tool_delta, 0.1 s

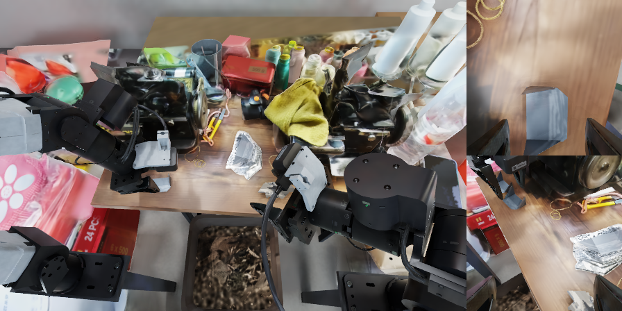R 47 375 155, -73 49 49, 55 0 83, 71. L -195 471 230, 31 95 6, 13 2 -99, 54. Camera 515, -3 86 52, 100 4 0

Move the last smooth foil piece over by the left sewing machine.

R500500500500500500501 L550497487508513482501
